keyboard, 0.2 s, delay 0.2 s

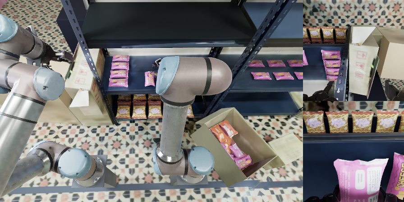R 104 897 761, -1 88 48, -100 0 -2, 63. L -384 514 511, -2 87 50, -100 1 -5, 88. Camera 1507, 2 85 53, 100 -2 0

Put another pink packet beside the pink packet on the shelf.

R> f4 w1
